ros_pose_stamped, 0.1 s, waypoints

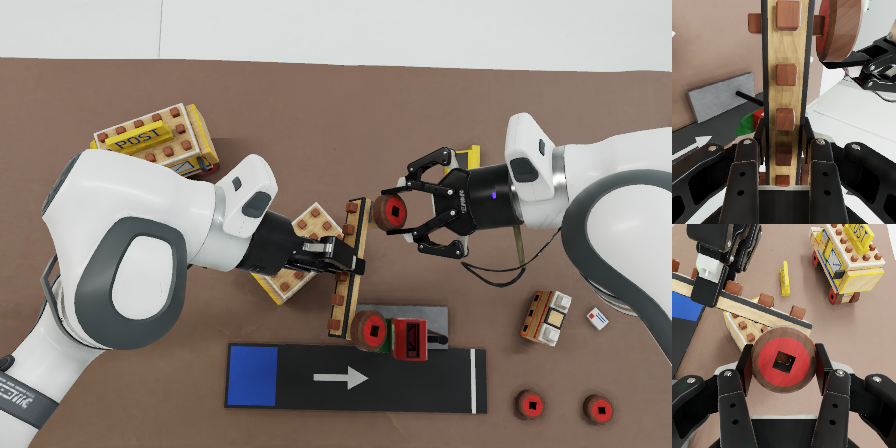R 557 -80 298, -3 80 -60, 99 12 12, 52. L 482 -20 289, -19 -78 -60, 1 -62 79, 32. Camera 450 10 878, 15 -2 -99, 0 -100 2
right_pose: {position: {x: 0.5570, y: -0.0801, z: 0.2984}, orientation: {x: -0.571, y: -0.687, z: -0.336, w: 0.299}}
right_gripper: {position: 0.0517}
left_pose: {position: {x: 0.4822, y: -0.0201, z: 0.2893}, orientation: {x: 0.895, y: -0.037, z: -0.086, w: 0.437}}
left_gripper: {position: 0.0320}

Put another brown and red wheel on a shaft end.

right_pose: {position: {x: 0.5571, y: -0.0779, z: 0.2954}, orientation: {x: -0.569, y: -0.689, z: -0.336, w: 0.299}}
right_gripper: {position: 0.0121}
left_pose: {position: {x: 0.4821, y: -0.0200, z: 0.2893}, orientation: {x: 0.895, y: -0.039, z: -0.086, w: 0.436}}
left_gripper: {position: 0.0004}
